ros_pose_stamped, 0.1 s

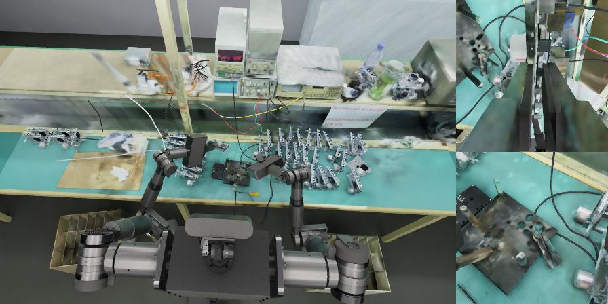R 526 -125 198, 61 40 -69, 55 -83 0, 80. L 564 87 247, 52 -64 -56, 59 -20 78, 5. Camera -120 -31 1351, 51 3 -86, 6 -100 0
right_pose: {position: {x: 0.5256, y: -0.1247, z: 0.1976}, orientation: {x: -0.881, y: -0.265, z: -0.377, w: 0.111}}
right_gripper: {position: 0.0800}
left_pose: {position: {x: 0.5635, y: 0.0869, z: 0.2475}, orientation: {x: 0.769, y: 0.434, z: 0.079, w: 0.462}}
left_gripper: {position: 0.0045}

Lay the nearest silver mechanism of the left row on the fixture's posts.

right_pose: {position: {x: 0.5268, y: -0.1238, z: 0.2007}, orientation: {x: -0.881, y: -0.264, z: -0.377, w: 0.111}}
left_pose: {position: {x: 0.5771, y: 0.0739, z: 0.2135}, orientation: {x: 0.749, y: 0.438, z: 0.105, w: 0.486}}
left_gripper: {position: 0.0000}
